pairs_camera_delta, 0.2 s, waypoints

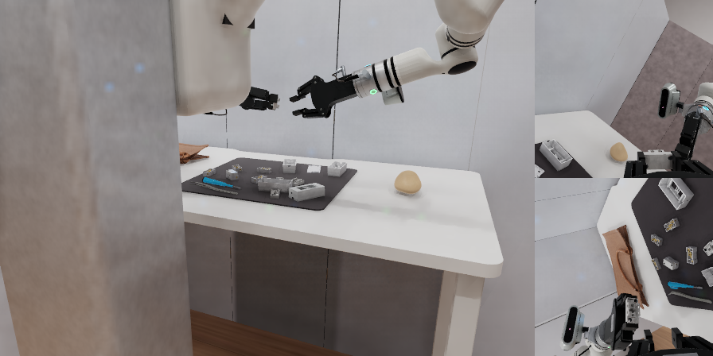R 66 -159 852, -85 23 47, 19 97 -14, 27. L 9 -177 901, 99 16 3, 6 -22 -97, 36. Camera 295, 0 -96 -28

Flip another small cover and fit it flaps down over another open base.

R: position x=-15 y=+46 z=+3 rotation rx=+0.8 ry=+0.6 rz=-9.4 grip=-1 | L: position x=-7 y=+28 z=+41 rotation rx=-1.4 ry=-6.4 rz=+6.0 grip=-7
